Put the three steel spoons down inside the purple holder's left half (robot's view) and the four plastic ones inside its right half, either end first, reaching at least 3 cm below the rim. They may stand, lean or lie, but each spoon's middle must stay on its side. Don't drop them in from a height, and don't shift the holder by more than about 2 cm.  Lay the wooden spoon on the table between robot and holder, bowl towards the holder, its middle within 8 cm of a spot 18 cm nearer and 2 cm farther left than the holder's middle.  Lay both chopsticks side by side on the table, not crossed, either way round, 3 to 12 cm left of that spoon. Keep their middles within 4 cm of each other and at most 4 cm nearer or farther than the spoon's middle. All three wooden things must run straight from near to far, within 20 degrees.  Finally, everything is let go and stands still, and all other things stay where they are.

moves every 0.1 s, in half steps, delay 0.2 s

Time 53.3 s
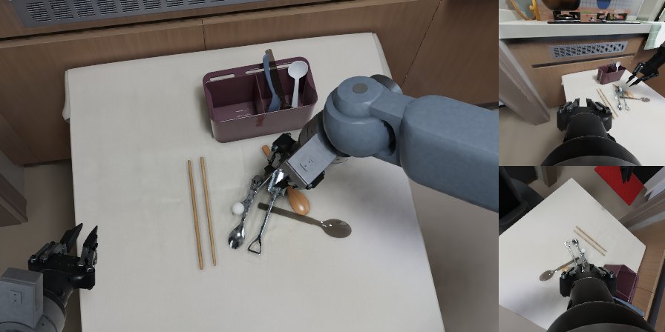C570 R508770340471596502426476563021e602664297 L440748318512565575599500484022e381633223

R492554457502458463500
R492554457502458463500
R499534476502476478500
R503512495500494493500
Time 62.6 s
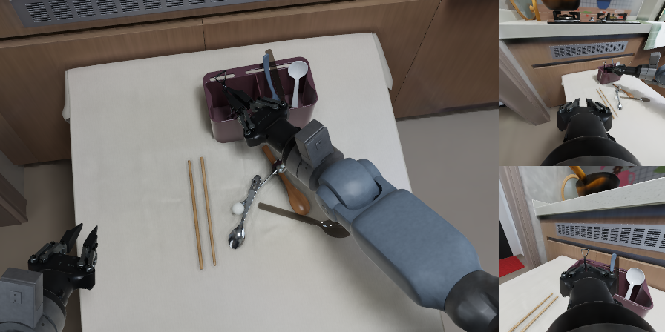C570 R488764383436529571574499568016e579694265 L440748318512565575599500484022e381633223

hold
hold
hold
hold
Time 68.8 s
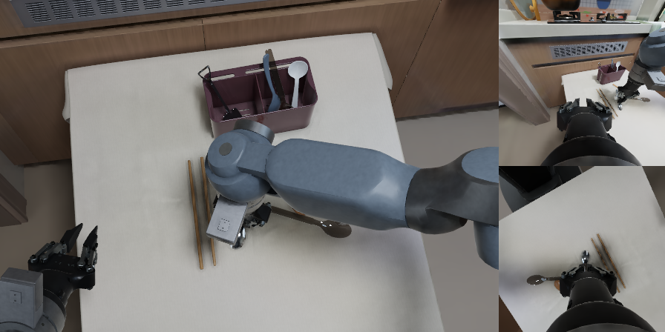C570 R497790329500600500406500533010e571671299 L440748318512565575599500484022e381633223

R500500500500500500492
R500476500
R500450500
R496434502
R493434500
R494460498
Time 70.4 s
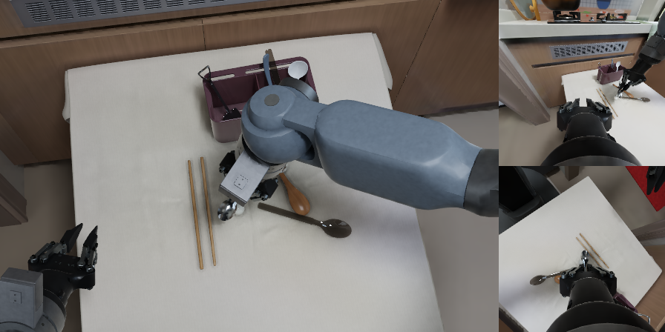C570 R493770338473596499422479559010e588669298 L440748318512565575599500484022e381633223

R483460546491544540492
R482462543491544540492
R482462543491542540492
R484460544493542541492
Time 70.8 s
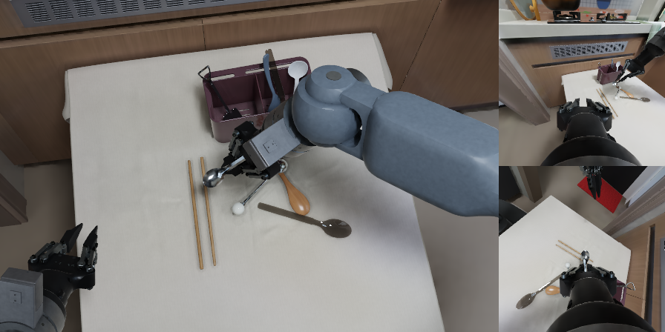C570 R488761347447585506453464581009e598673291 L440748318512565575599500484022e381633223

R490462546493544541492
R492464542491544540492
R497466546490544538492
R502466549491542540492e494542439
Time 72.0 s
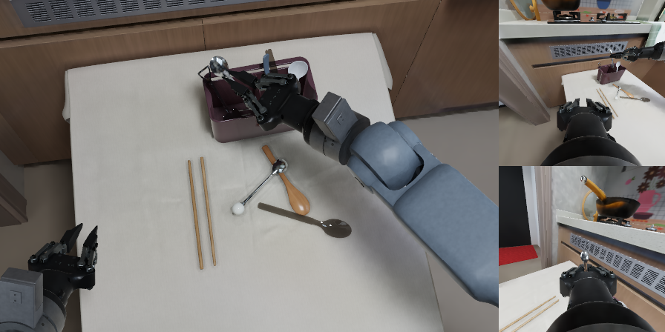C570 R490739379426529561560486579009e595692261 L440748318512565575599500484022e381633223

R517592514493518515492
R513602499496506502492
R512592496e479494529
R505570496e483492530
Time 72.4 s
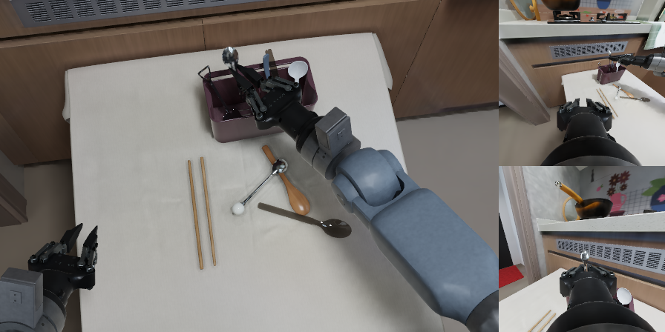C570 R493751384434520573574500567009e584696259 L440748318512565575599500484022e381633223

R504552498
R504544498
R502526497
R501510498
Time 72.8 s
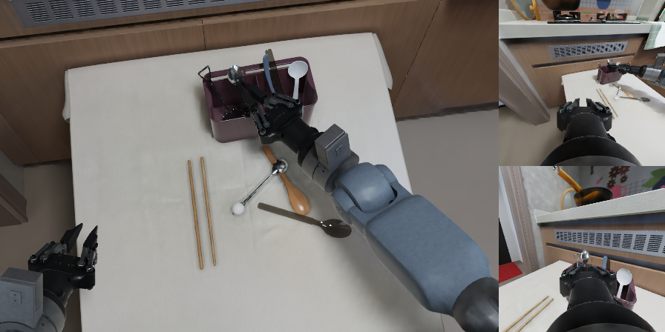C570 R494761384434521573574499567009e580695263 L440748318512565575599500484022e381633223

hold
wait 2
R497500501500500500514 L534514510488478492500
R497500501500500500514 L569526518476458485500
R533476464500500500512 L613522527474456478500
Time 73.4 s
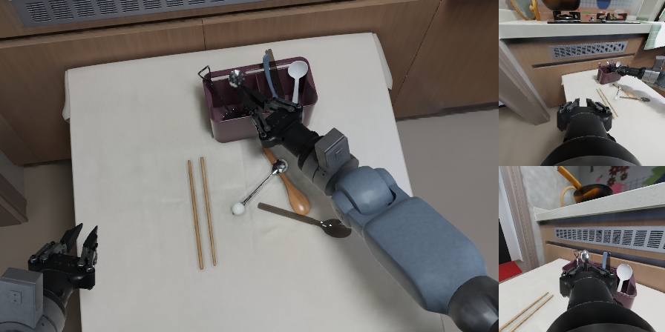C570 R494763384435521573574499567010e582695262 L438750318506568573600499493022e383636227

R570454428 L600522526472456480500
R602458415493504496500e636492402 L597522531474456481500
R601460427487508494500e623478412 L591524532474454481500e573596568
R604462434485510493500 L587526532474452481500e583594560
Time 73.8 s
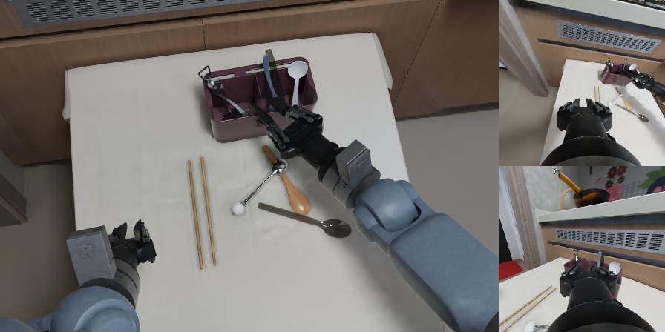C570 R508759373437525573576500565022e596694252 L459756322495582557595487527022e392652242

R609472434485512490500 L585530526471450482500
R612476436483512489500 L584532528471450482500
R612474436481512488500 L584530532473452483500
R615476439481512488500 L582540531472450484500
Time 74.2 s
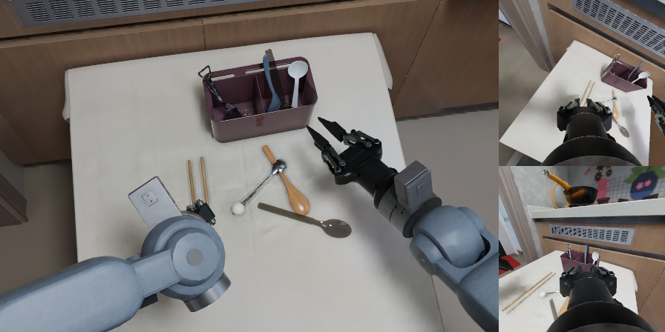C570 R531755360446538575581502558022e617687236 L479761327491593536577484561022e410669255

R614476437483512489500e569438433 L587548532472450484500
R616480437483512489500e563432436 L582558531474454486500
R615482436481512488500 L574568526475458487500
R618482438483512486500 L571572522474460488500
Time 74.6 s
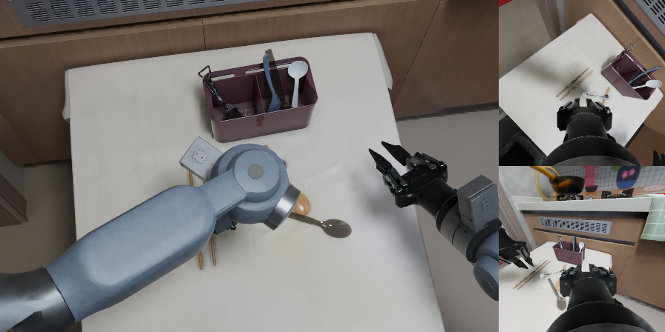C570 R553751350455551573586502551022e631675225 L496768332494598517554489583022e430678266

R616480437483512486500 L574572521476460489500
R568490460488508492500 L538544515486476496500
R518494487e504488486 L500518504496492500500
R498500496 L488504504
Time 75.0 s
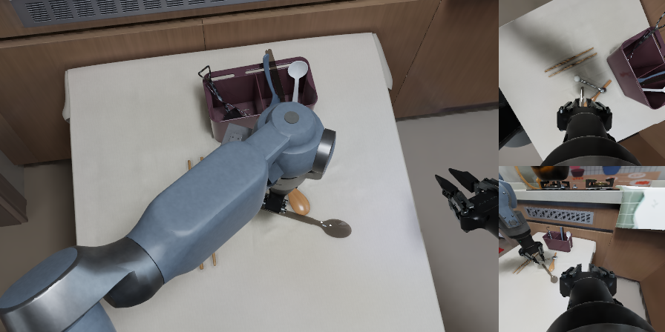C570 R576748338466563570590500543022e642660217 L513781336501600501531499595022e451682272

Le496494507
hold
L498498503
hold
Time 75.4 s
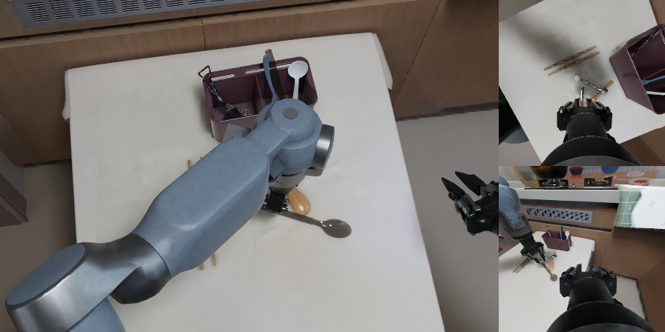C570 R577748337467564570591501543022e643659215 L512782336501600499529500596022e453682272

hold
hold
hold
hold
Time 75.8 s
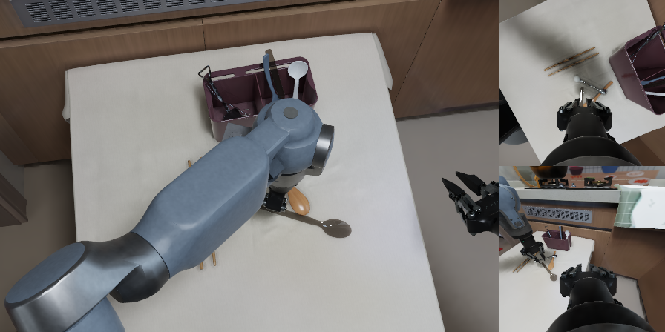C570 R577748337467564570591501543022e643659215 L512782336501600499529500596022e453682273

hold
L496506500499502502500
L492510502
L494510501500504500500
L497512501
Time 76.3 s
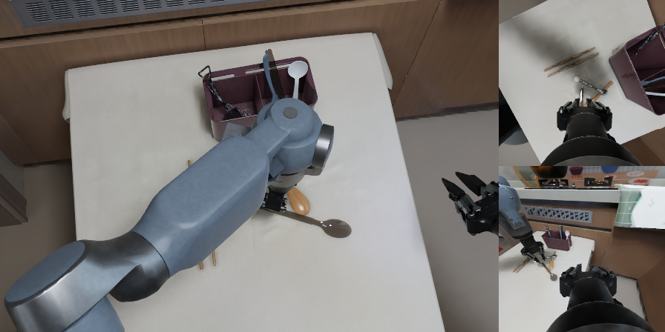C570 R577748337467564570591501543022e643659215 L511783337500600499529501596022e452681273

L497514498499504502500e498488515
L495514497e496486517
L493512503
L497514501
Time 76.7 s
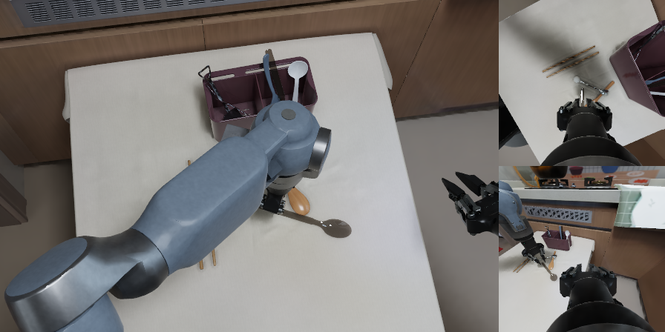C570 R577748337467564570591501543022e643659215 L511785336500600499532501595022e452681274

L502514497
L503514495
L502516497e503494507
L500514496e500494507
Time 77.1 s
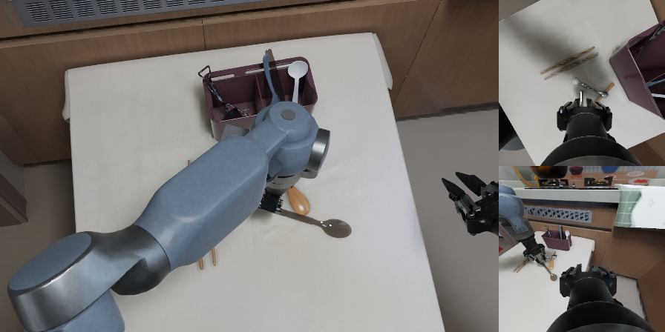C570 R577748337467564570591501543022e643659215 L510787337500600500532500595022e453680275

L497510501
L500510500
L503512499
L502512497
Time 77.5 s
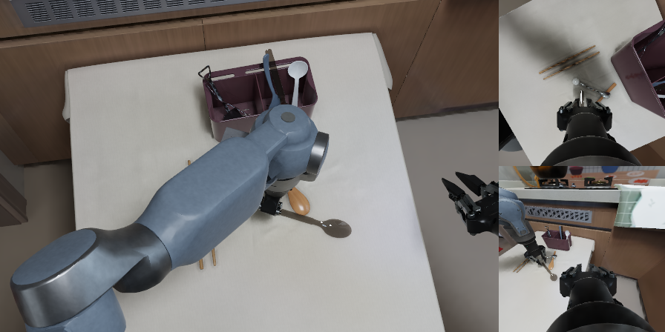C570 R577748337467564570591501543022e643659215 L510789337500600499532501595022e454679276

L502510494
L500500500
hold
L499498497
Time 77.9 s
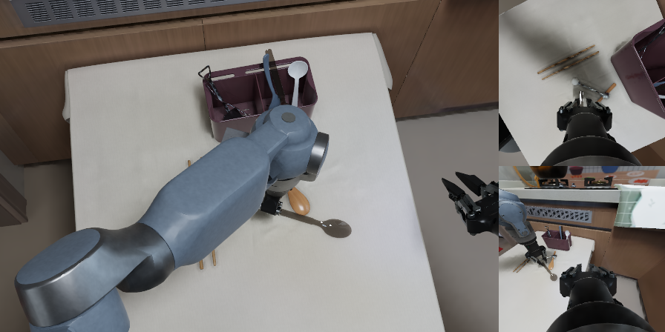C570 R577748337467564570591501543022e643659215 L510790338500600500532501595022e454679276

L499500497
L501500498500500500478
L501500498500500500478
L501500498500500500487
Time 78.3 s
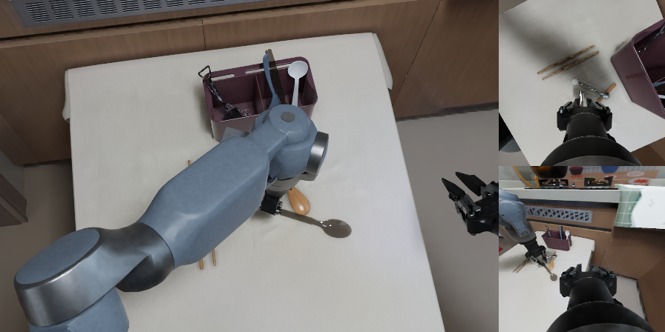C570 R577748337467564570591501543022e643659215 L510790338500600499532501595014e454679276

L501500498500500500490
L498502499500500500490
L498502499500500500490
L498476499
L500450500
L504434505
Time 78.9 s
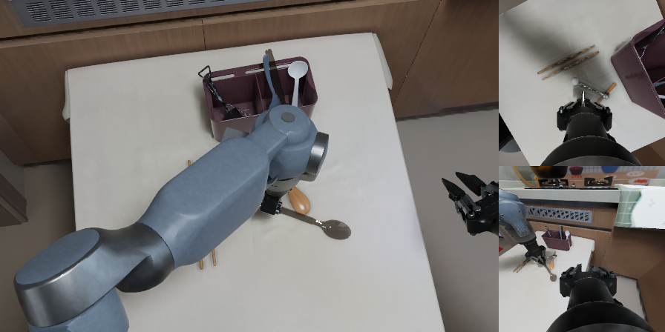C570 R577748337467564570591501543022e643659215 L510789337499600499532501595011e453679276

L508432505
L507458504
L504484505
hold
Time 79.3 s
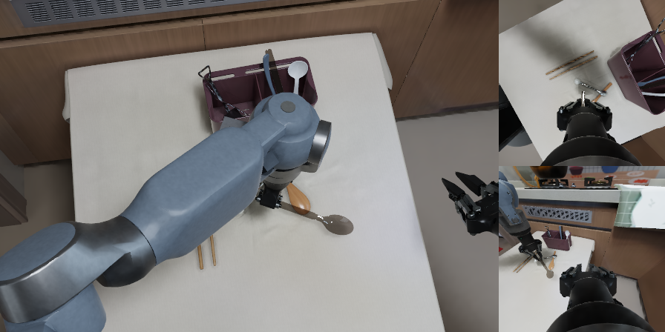C570 R577748337467564570591501543022e643659215 L510779337499600499532501595011e448677277

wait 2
L502472530515514510490
L506446561531530522490
L519428574537538524490
L520430570537538524490
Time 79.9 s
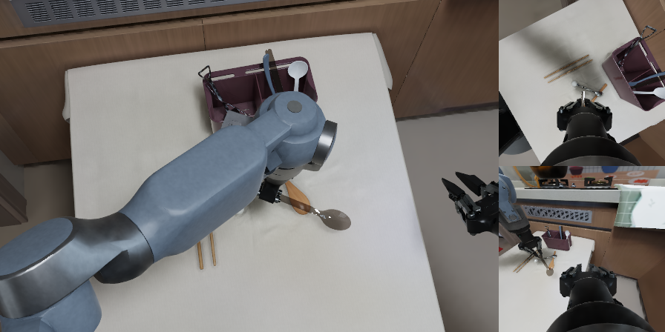C570 R577748337467564570591501543022e643659215 L509775341494600507538496592011e448675279

L511432569537536524490
L513432568536536525490
L517430570536536525490
L517432570537536524490
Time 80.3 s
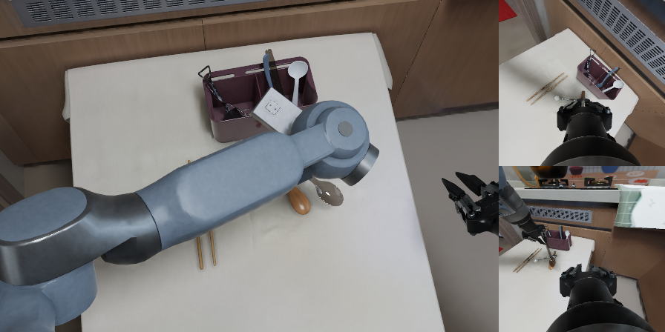C570 R577748337467564570591501543022e643659215 L511759359481590540565481573011e449667286

L513436568537538524490
L511438564536538525490e495486508
L509440560536536525490e492494502
L510448554534534524490
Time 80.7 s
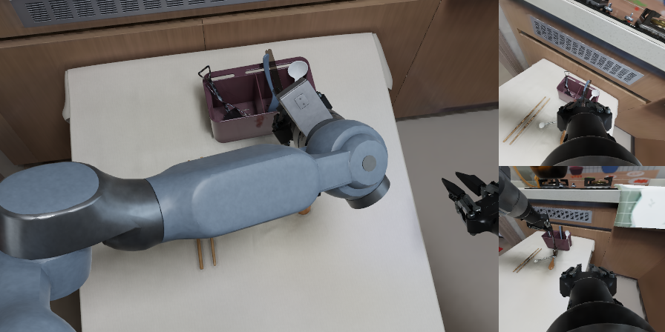C570 R577748337467564570591501543022e643659215 L513746372480574564583478551011e449661290

L512452552536536525490
L510448554538536526490
L505456551535534527490e480500494
L505458551536534525490e479508489
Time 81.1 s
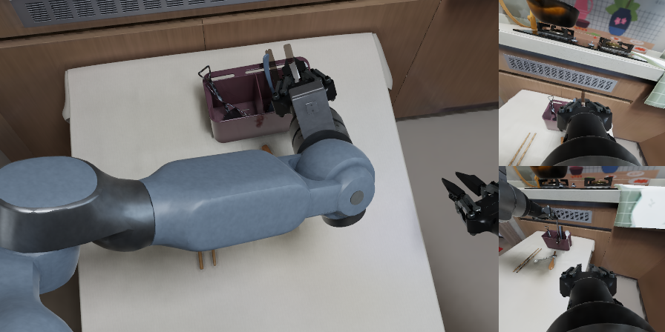C570 R577748337467564570591501543022e643659215 L516733385490547588597486519011e447659291

L497514534526526519490
L498560522519518515490
L497588505508508510490e529566462
L495590497e530572453
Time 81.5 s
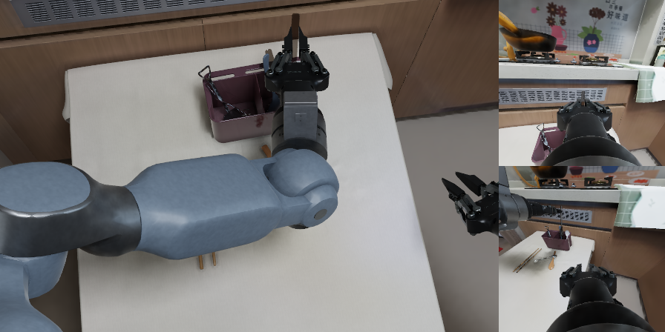C570 R577748337467564570591501543022e643659215 L517730393502528596600497498011e445661289

L490578494
L495560497
L497542501
L497538498e517534470
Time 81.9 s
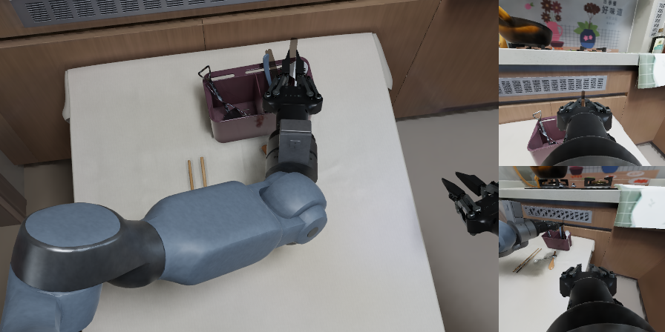C570 R577748337467564570591501543022e643659215 L517746392504526596600500496011e451672282

L496522500e506526475
L494514498
hold
hold
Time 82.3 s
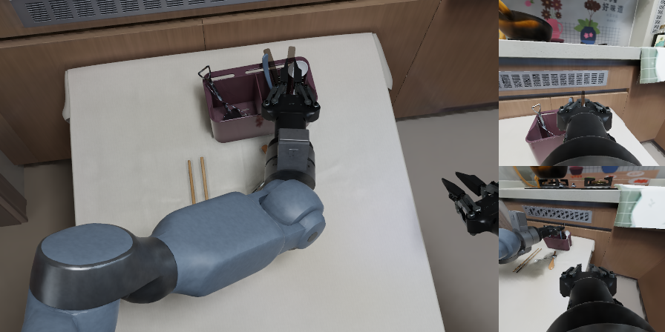C570 R577748337467564570591501543022e643659216 L517752392503526596600500497011e455677279

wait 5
R468510501499478487500 L500500500500500500514
R438518501496458476500 L500500500500500500513
R428518509497452472500 L494476451500500500510
R428520509497452472500 L488450400
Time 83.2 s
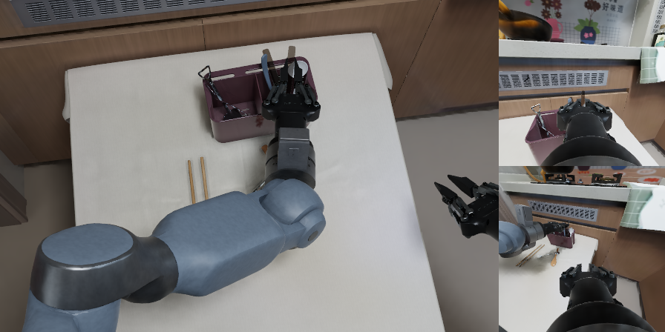C570 R570750336462568563583494556022e643660221 L517752392503526596600500496020e451677278

R428520509496450473500 L461464383491506499500e372498451
R429518511496450473500 L441482391483508496500e366494435
R430518512497452472500 L401500403481504497500
R427518510498452473500 L407500407482506498500
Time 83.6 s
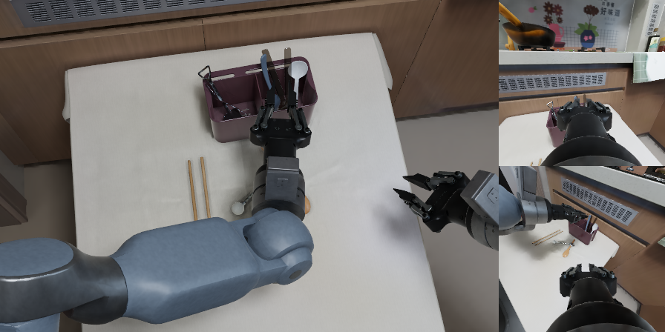C570 R555755337457578545555482582022e641663238 L506746373504531595600502495022e433674272

R425520509497452475500 L407500407484506499500
R427520510496452473500 L403500410484506499500e394458418
R428520513497452472500 L403502410481506500500e400452408
R429520514497450472500 L399504409481504500500
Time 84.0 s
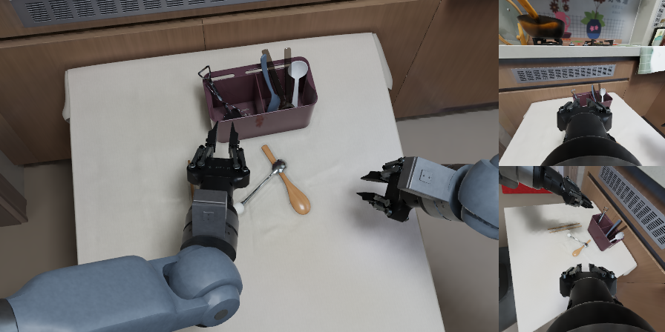C570 R542759337460586530523478595022e635667255 L488746358506541591600501492022e411667261

R429522511497450472500 L403500410482506498500
R429524514497452472500 L399502409483506501500
R424534511497452472500 L395502411483504501500
R421542511497452472500 L399502414483504501500e447424404
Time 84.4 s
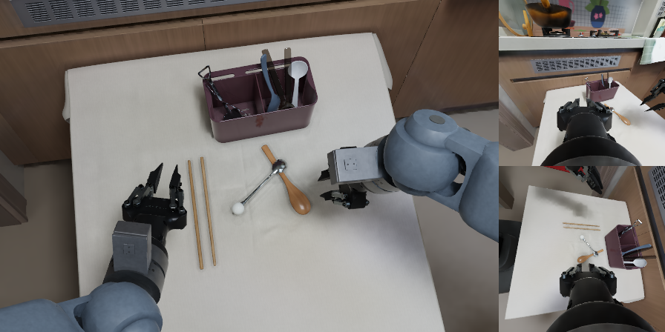C570 R526764337470594514483480597022e621669277 L466747340510552585599501488022e393654243

R421552511495452471500e363510574 L397502413482504503500e457422404
R422556514497454472500e351510559 L394504410483504501500
R423560513497458472500 L439502447490502501500
R428562513497458472500 L480502480
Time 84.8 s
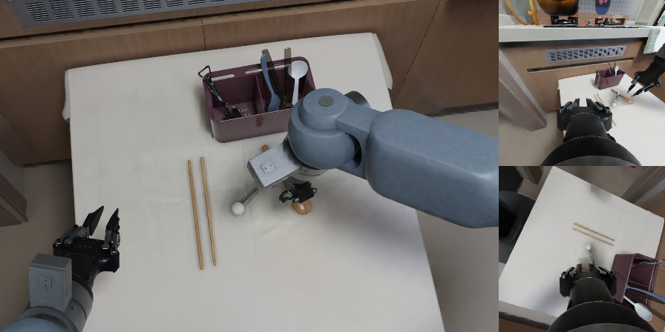C570 R509772338486599503447490584022e596670294 L444748323512562577599500485022e383639227

R463536514499476483500 L509500496
R503514514500496493500
R521506511 L499502497
R507500504
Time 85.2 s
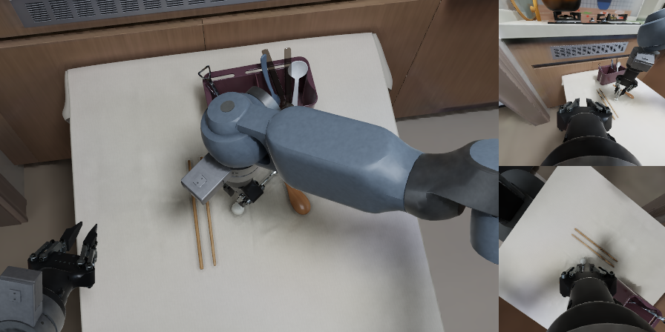C570 R496781339500600500428500570022e570670300 L439748319512564575599500484022e381634222

hold
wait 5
R502506501
R503512502500496500500
R503512502
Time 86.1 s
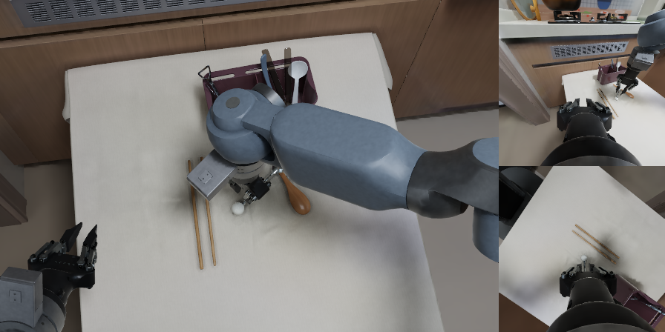C570 R497781339500600500429500570022e570670300 L439748318512565575599500484022e381634222

R503514499
R503516499500498500500
R503516499
R503516499
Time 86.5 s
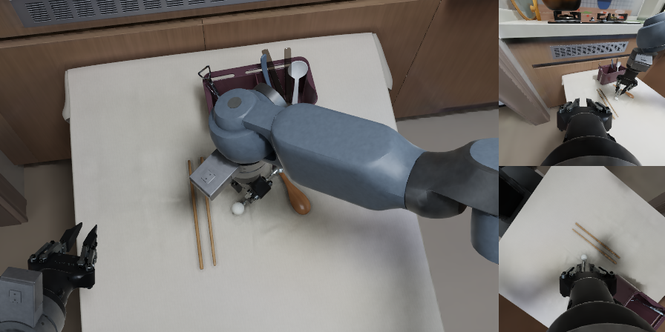C570 R498784340500600500427500568022e570671299 L439748318512565575599500484022e381634222

R499516497
R500516496
R499516497
R501516498
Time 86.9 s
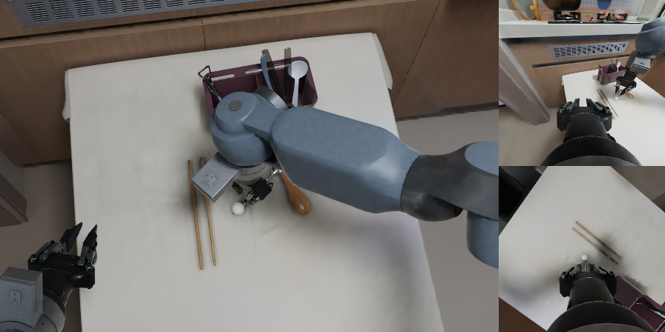C570 R498786340500600500427500568022e569671299 L439748318512565575599500484022e381634222

R501514498
R501516498
R499516497
R501516498
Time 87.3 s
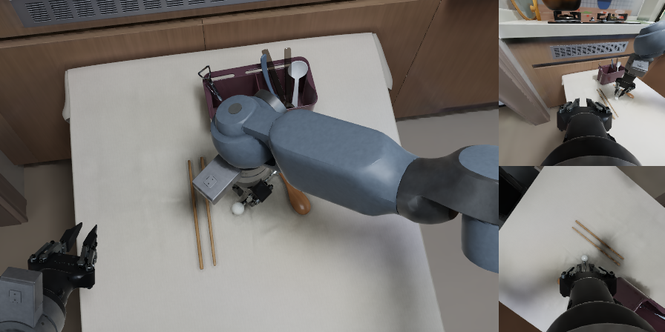C570 R498789340500600500427500568022e567672298 L439748318512565575599500484022e381634222

R501510498
R501504498
hold
hold
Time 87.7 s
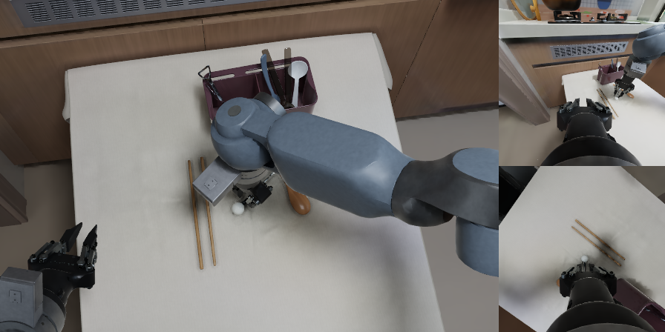C570 R498790340500600500427500568022e566672298 L439748318512565575599500484022e381634222

hold
hold
hold
R500500500
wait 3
R500500500500500500478
R500500500500500500478
R499500502500500500487
hold
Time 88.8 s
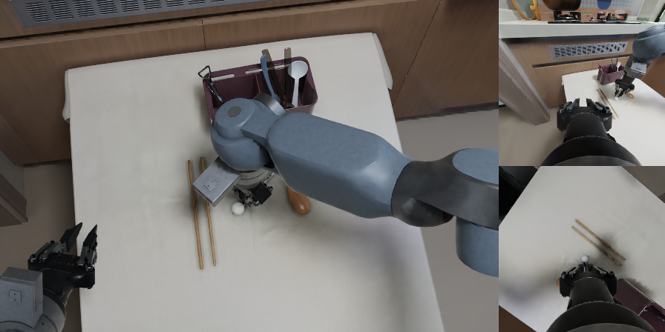C570 R498790340500600499427500568004e566672298 L439748318512565575599500484022e381634222

hold
hold
R499472502
R499448502
R495434504
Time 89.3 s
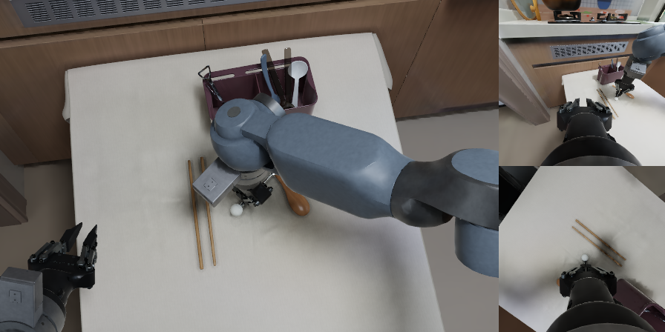C570 R498789339500600499427501568004e567672298 L439748318512565575599500484022e381634222

R493434500
R496460500
R496484500
R501498498
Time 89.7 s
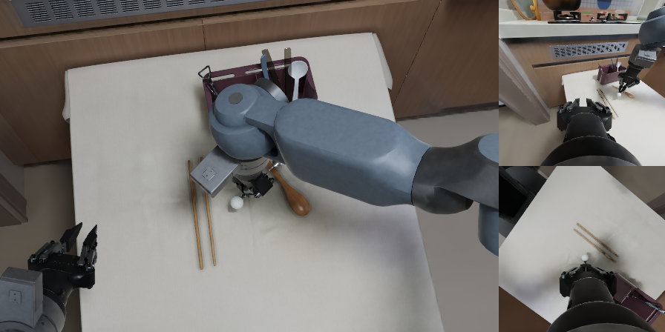C570 R498779340500600500427500568004e572669301 L439748318512565575599500484022e381634222

R503500499
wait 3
R492480521502518515497
R483462541506536532497
R484452554506544539497
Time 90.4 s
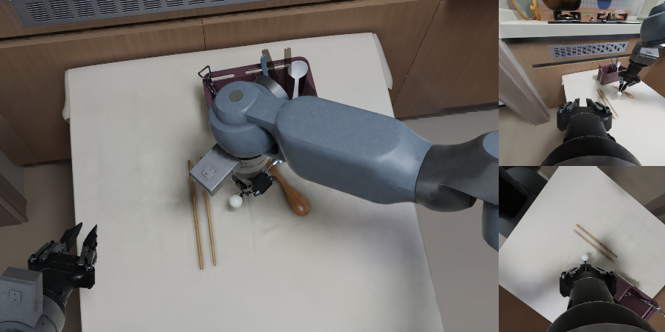C570 R497777340498600500428499570004e574669301 L439748318512565575599500484022e381634222

R479450544505542541497
R476450544506540539497
R479450544506540539497
R478450545506542539497
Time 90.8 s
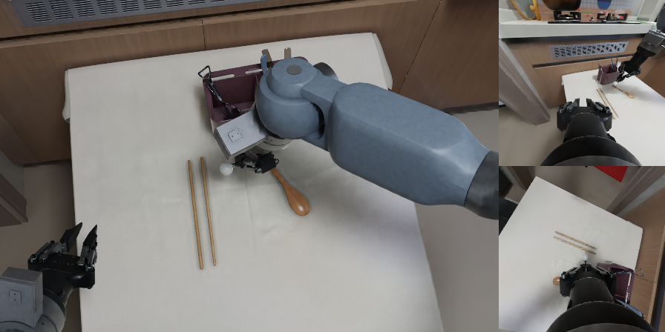C570 R494768351472596509456479587004e587672296 L439748318512565575599500484022e381634222

R481452545504542538497
R479452544504542538497
R483452546506542539497
R486454544506542539497
